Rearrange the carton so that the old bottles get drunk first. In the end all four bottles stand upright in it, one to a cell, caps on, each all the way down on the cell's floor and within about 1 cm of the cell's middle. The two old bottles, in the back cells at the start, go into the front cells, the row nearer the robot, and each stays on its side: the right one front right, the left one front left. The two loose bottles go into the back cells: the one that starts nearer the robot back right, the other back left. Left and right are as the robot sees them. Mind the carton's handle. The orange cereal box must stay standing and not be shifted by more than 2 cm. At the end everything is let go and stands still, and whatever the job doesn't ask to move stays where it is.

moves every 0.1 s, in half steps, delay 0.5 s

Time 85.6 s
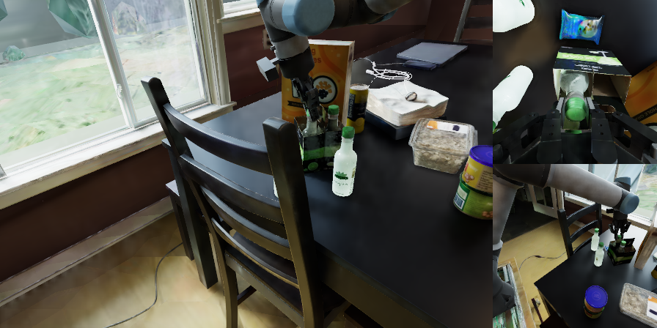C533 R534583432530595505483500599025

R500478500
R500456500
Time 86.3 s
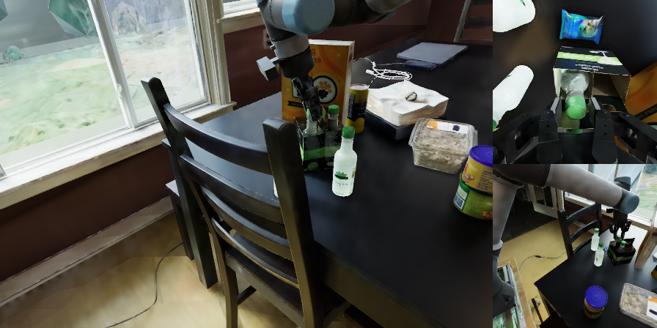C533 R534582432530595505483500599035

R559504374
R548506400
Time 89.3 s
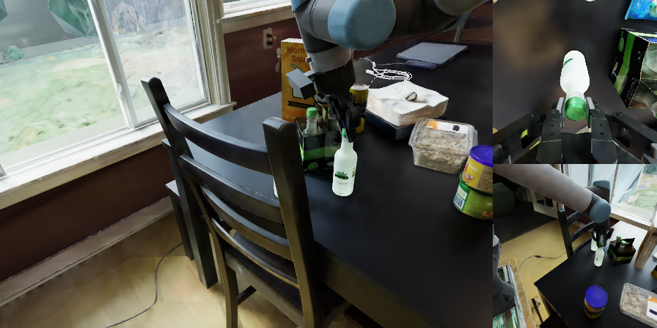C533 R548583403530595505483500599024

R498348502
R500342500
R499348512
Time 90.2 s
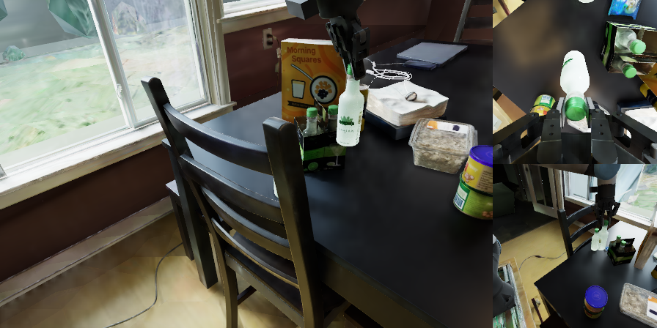C533 R548547404530595505483500599024

R496508645
R499518604
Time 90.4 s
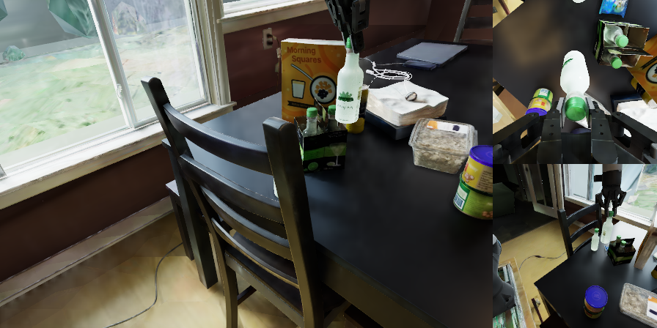C533 R547537409530595505483500599024

R500526566
R500524524
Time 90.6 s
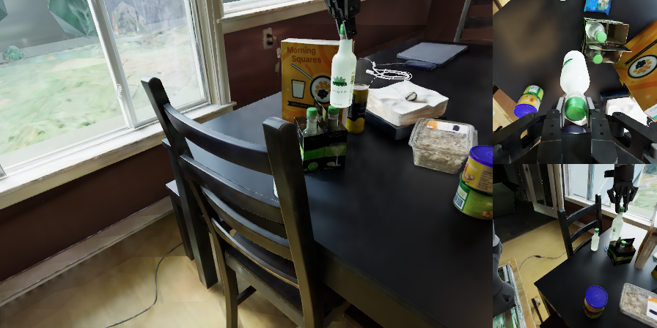C533 R547534422530595506483500599024

R499512512
hold
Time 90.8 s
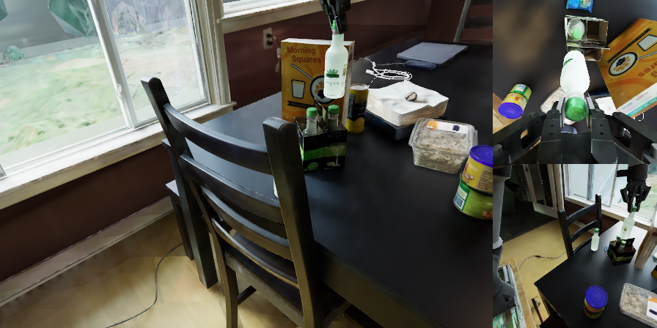C533 R546534436530595506483500599024

hold
hold
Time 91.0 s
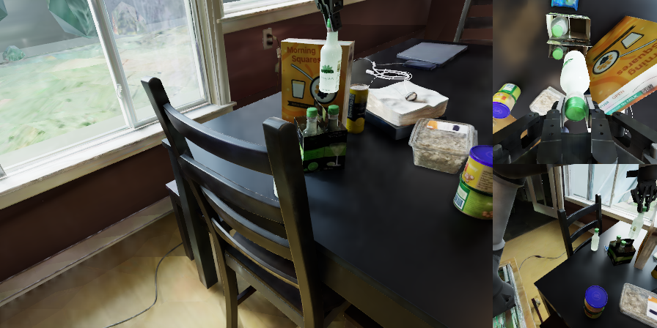C533 R546536445530595506483500599024

hold
R502518502
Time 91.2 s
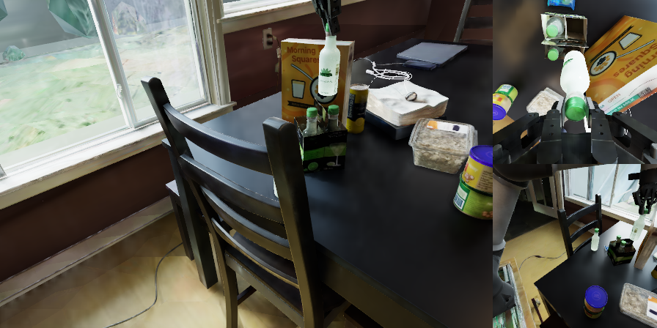C533 R546538447530595505483500599024

R504534502
R502564500
R500580500
R498580498
R498570498
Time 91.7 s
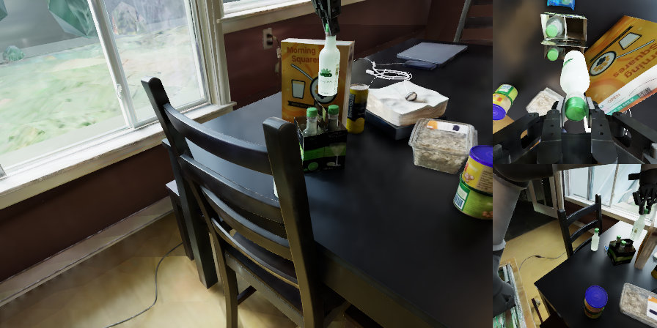C533 R546538447530595505483500599024

R500570498
R500582498
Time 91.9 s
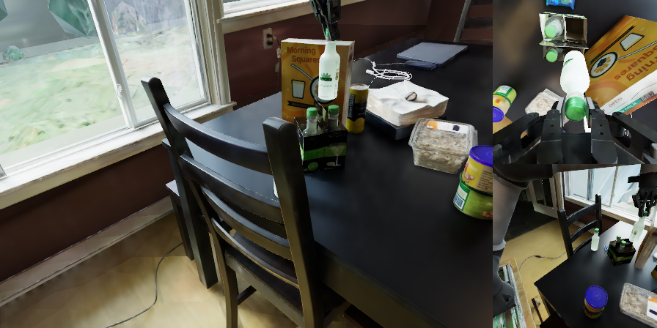C533 R546542447530595505483500599024

R498598498
R498610498
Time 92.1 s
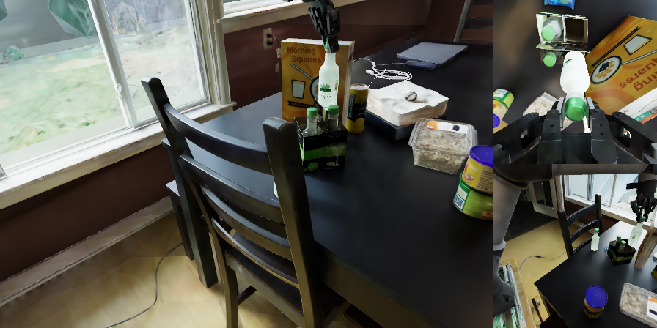C533 R546549447530595505483500599024

R498602498
R500590498
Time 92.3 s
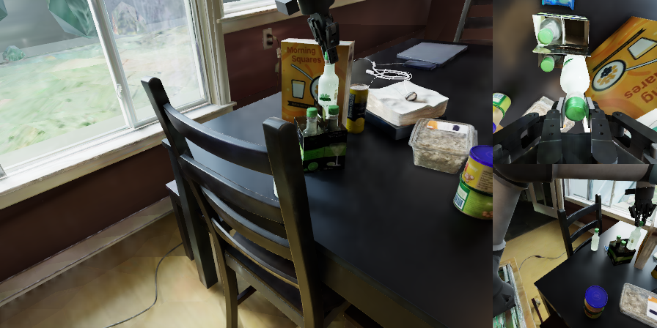C533 R546555447530595506483500599024

R500558498
R500540498
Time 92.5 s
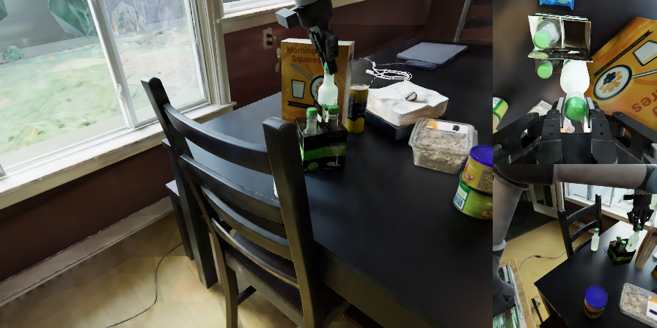C533 R546563447530595506483500599024

R498518498
R498512498
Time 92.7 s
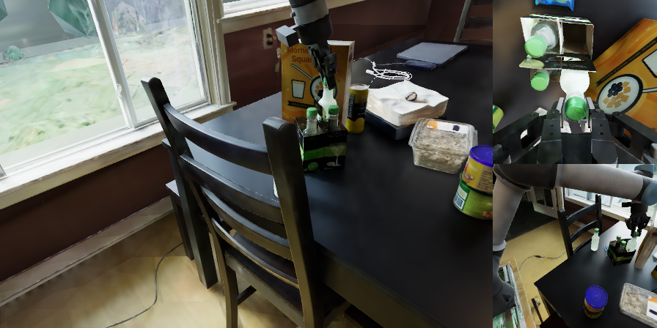C533 R546572447530595506483500599024

R500504498
hold
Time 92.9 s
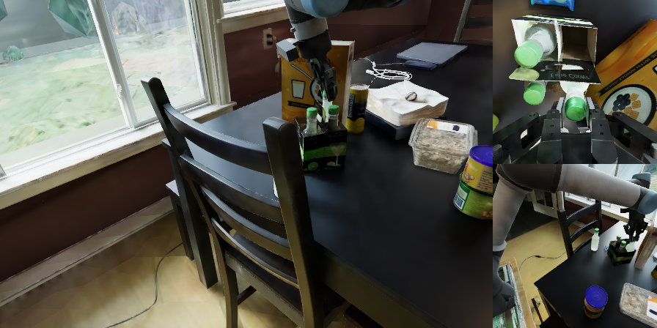C533 R546579447530595506483500599024

hold
hold
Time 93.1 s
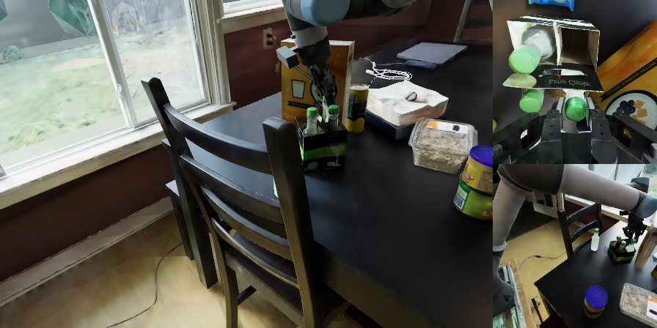C533 R546582447530595506483500599024

hold
R500500500500500500514
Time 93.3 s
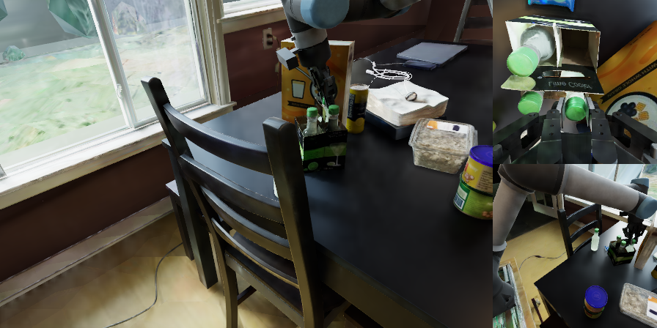C533 R546583447530595505483500599024

R500500500500500500511
R500500500500500500511
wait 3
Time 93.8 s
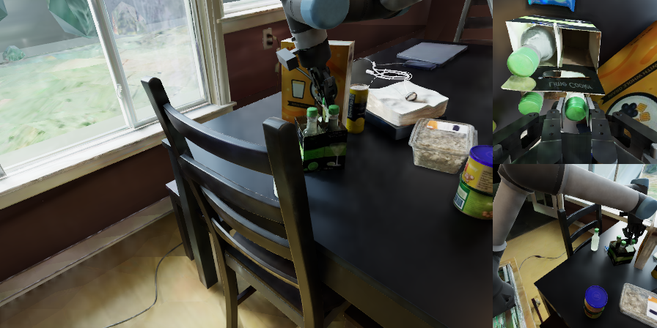C533 R546583447530595505483500599024

R500480500
R500462500
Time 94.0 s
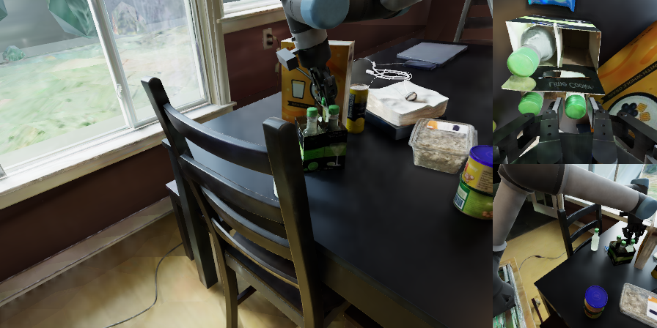C533 R546583447530595505483500599034

R493438493
R487428487
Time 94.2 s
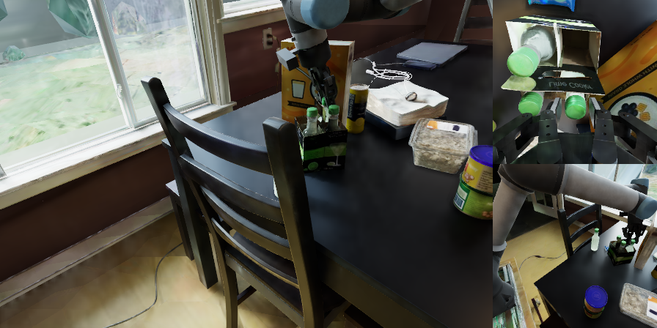C533 R546583447530595505483500599035

R462444457500500500507
R442466431500500500507
R417490401499500510506
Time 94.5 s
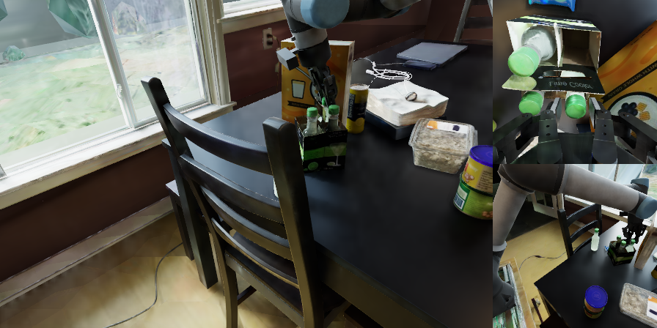C533 R546581447530595505483500599035

R410496391498502522500
R404504384495502531500
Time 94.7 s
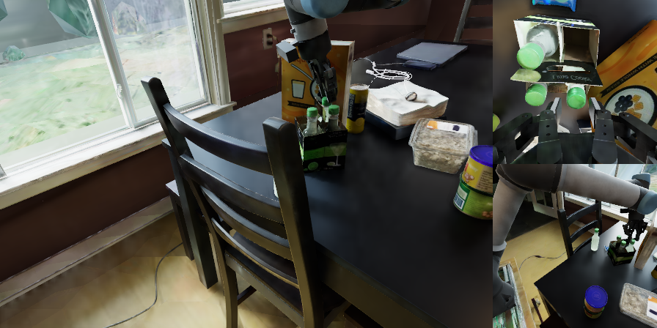C533 R546577446530595505483500599035

R402504384495502533500
R406504390497500530500
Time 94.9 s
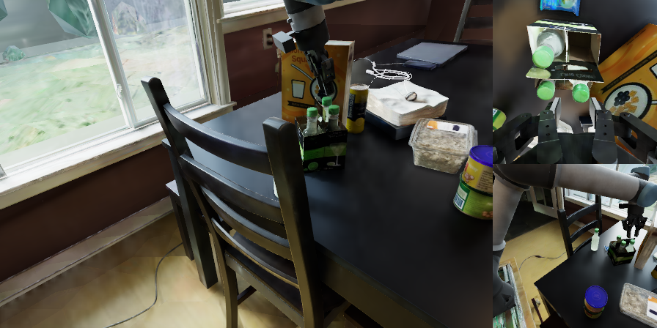C533 R543572442530595505483501599039

R411502395496500528500
R435500423498500520500
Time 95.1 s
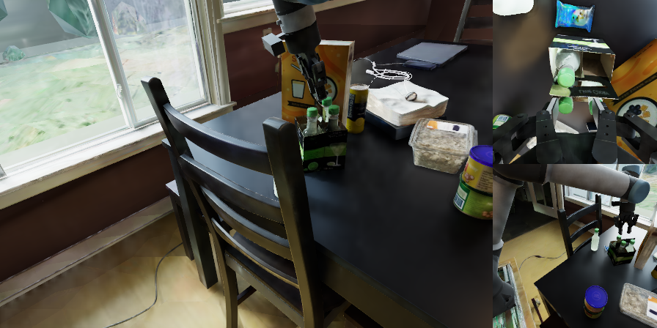C533 R535572434528596504483501599043

R453498446497500514500
R480496476501500508500
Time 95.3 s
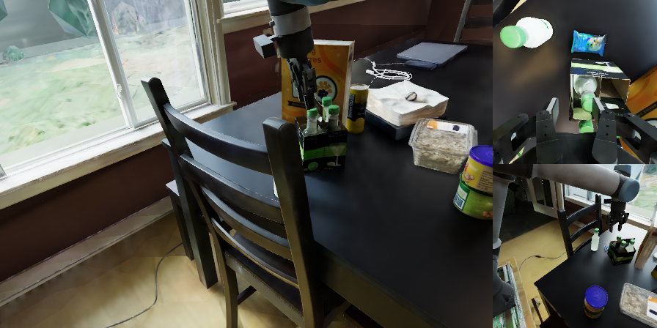C533 R527573423518598502484501599043

R489496489
R498496498
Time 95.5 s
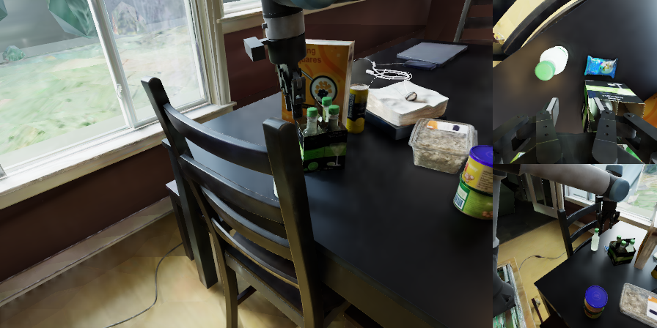C533 R518574413509600501484501599043

R498496500
R498496500
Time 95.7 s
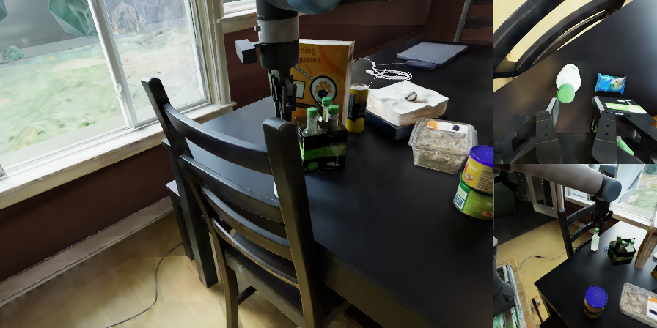C533 R513574406503600500484501599043

R498494500
R500496500
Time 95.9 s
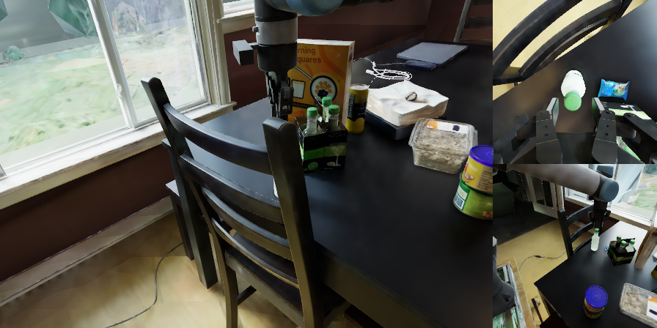C533 R511574404500600500484501599043

hold
hold
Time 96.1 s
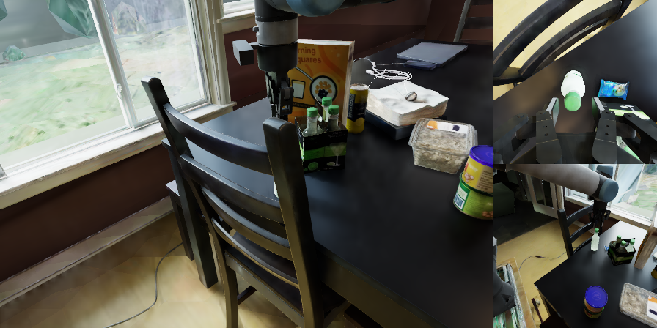C533 R511574404500600500484500599043

hold
R506512497
R510528495
R510546495
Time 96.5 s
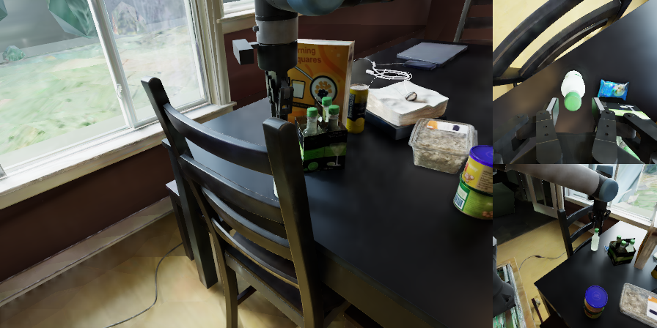C533 R511574404500600500484500599043

R506556497
R504548500
R502536500
R502518500498500498460
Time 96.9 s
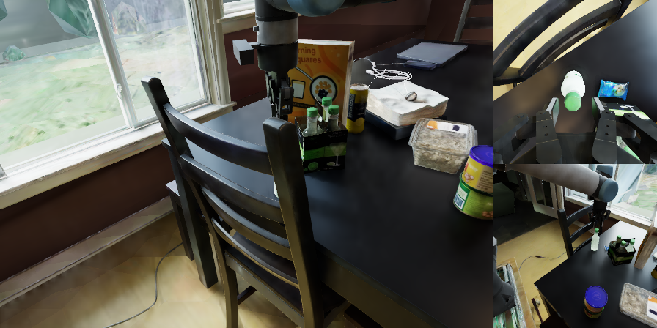C533 R511575404500600500484500599043

R502514498498500498460
R502506498498500500460
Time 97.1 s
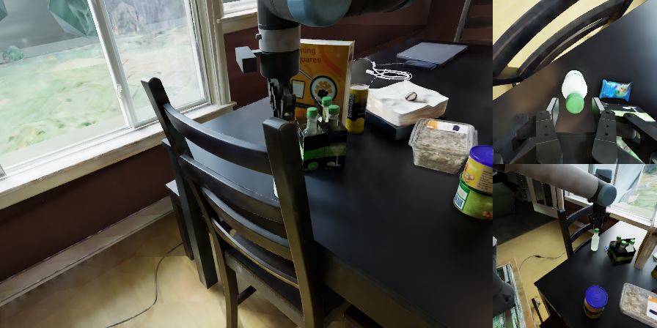C533 R512578404500600500484500599043

R502502498500500500475
R502502498500500500476
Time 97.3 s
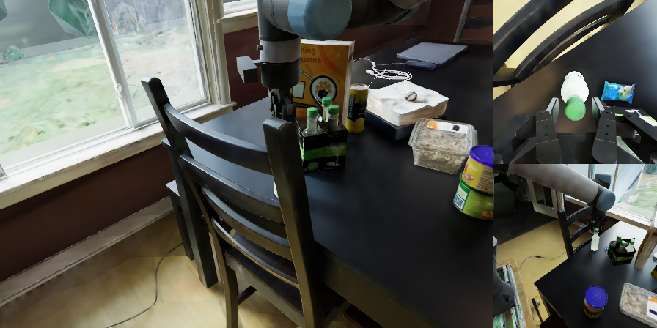C533 R512582404500600501484499599043

R502502500500500498476
hold
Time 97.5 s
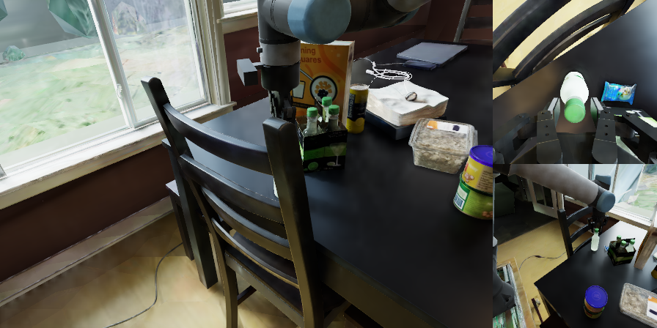C533 R512583404500600500484500599032

hold
R502504498
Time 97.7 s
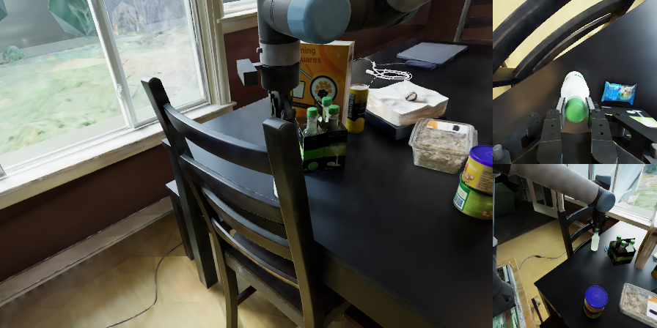C533 R512583404500600500484500599024

R500504498
hold
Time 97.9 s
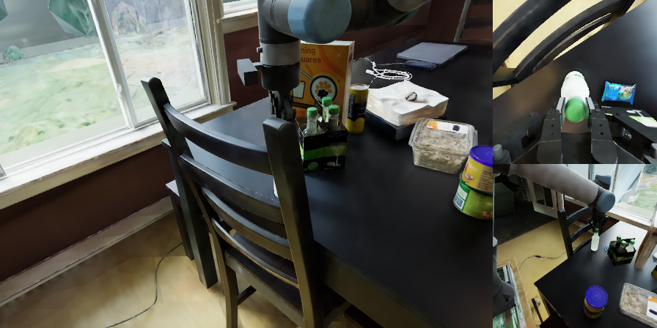C533 R512583403500600500484500599024

hold
R500480500
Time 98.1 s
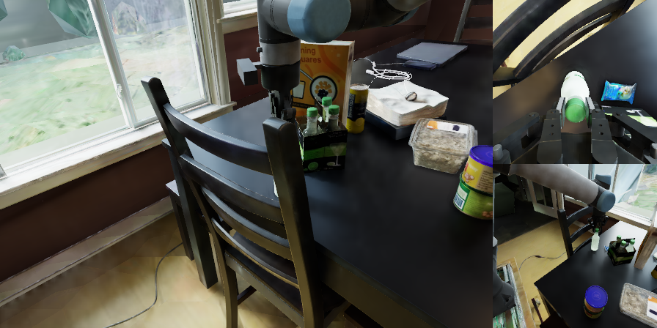C533 R512583404500600500484500599024

R500458500
R500408500
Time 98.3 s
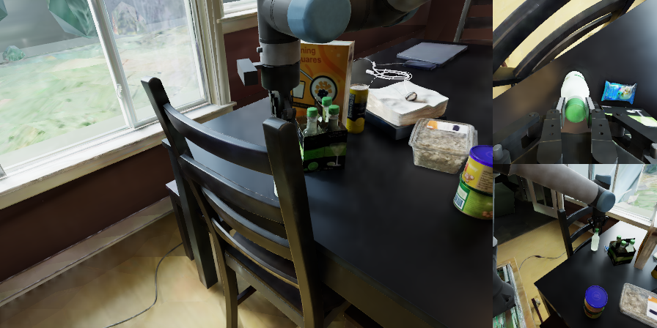C533 R512583403500600500484500599024

R500374502
R500344502
R500338502
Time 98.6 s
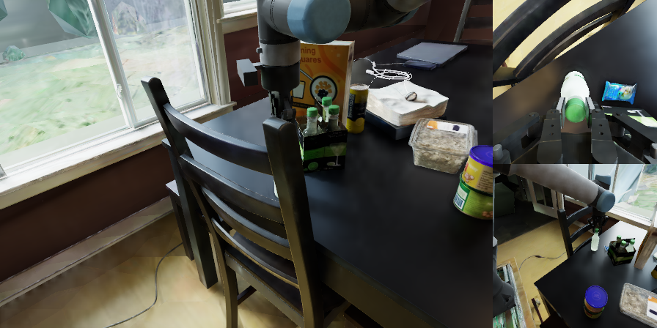C533 R512583403500600500484500599024

R505346512
R512358525
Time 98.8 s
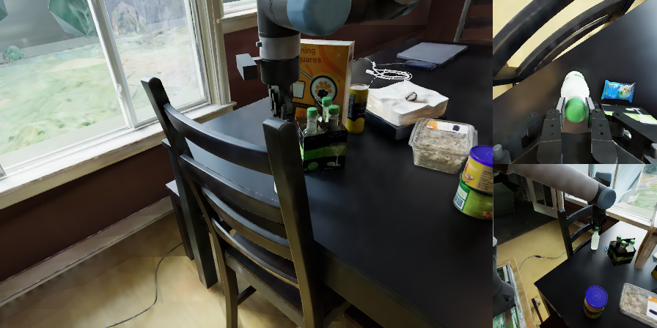C533 R512579403501600500484500599024

R532396566
R547426598
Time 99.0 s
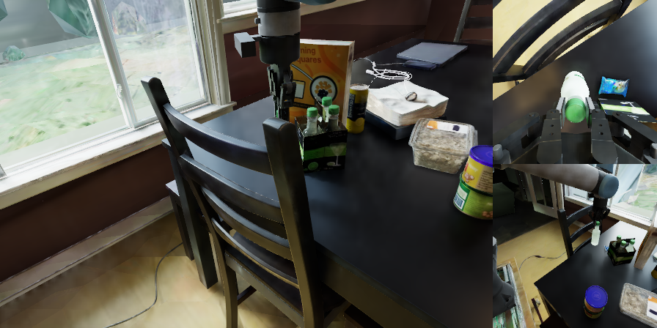C533 R512567403501600499484501599024

R561468631
R564486639
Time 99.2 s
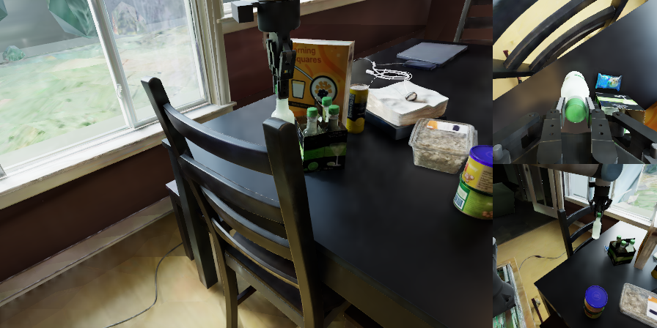C533 R512553404501600499484501599024

R566502641
R564504635
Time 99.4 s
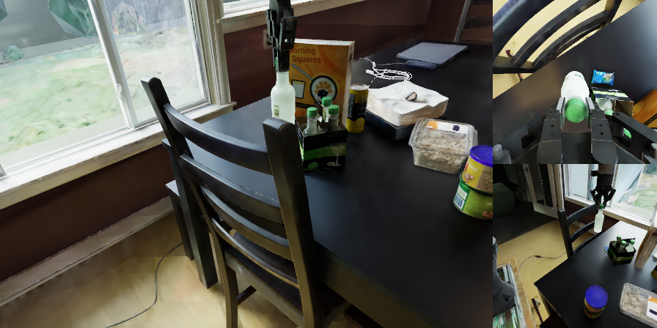C533 R513541406501600500484500599024

R546516596
R531524562
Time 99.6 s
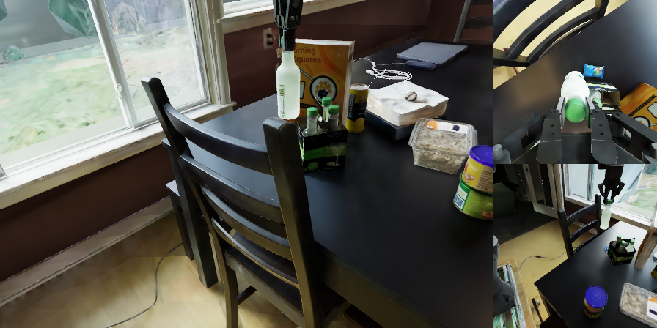C533 R518536416500600500484500599024

R514520523
R507508511
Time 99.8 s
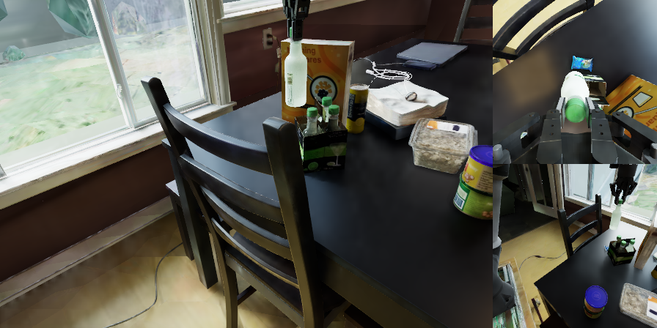C533 R523535429500600500484500599024

hold
hold
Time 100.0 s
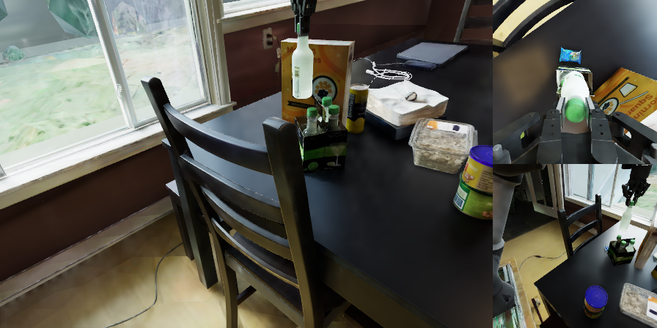C533 R529535440500600500484500599024

hold
hold
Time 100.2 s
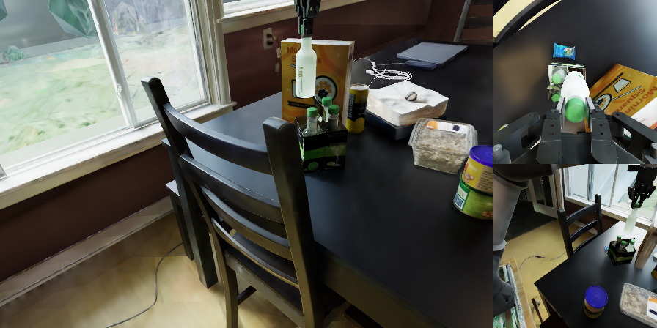C533 R531537444500600500484500599024

R502516502
R504534504
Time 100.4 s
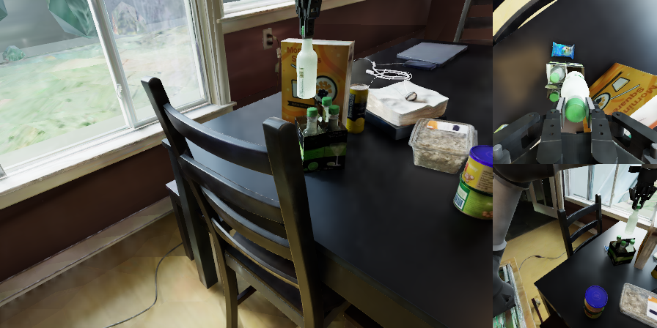C533 R531538445500600500484500599024

R504564504
R504580502
R502582500
R502570500
R502568500
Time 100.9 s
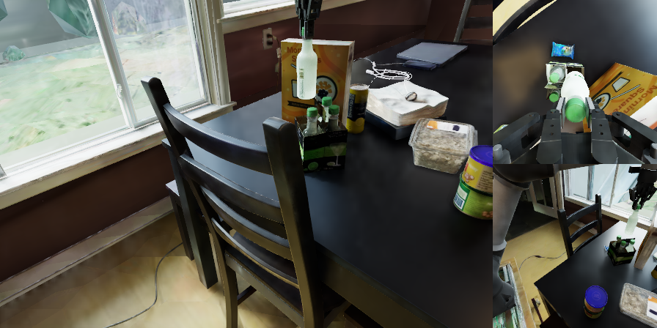C533 R531539445500600500484500599024

R502580498
R502598498
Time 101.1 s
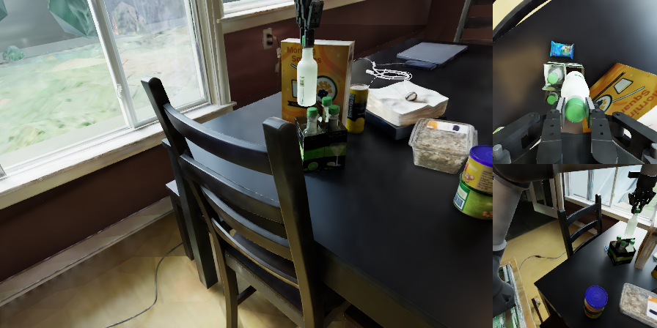C533 R532545446500600500484500599024

R500610500
R500602500
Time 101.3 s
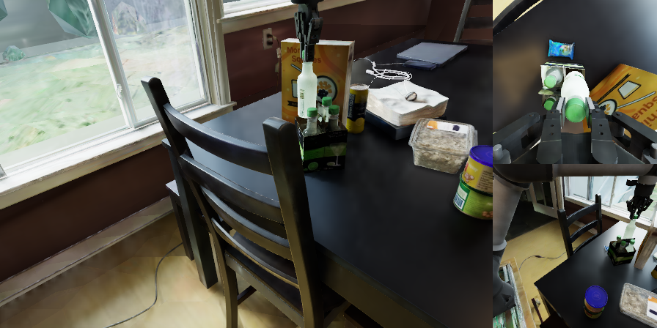C533 R532553446500600500484500599024

R502588500
R502558498
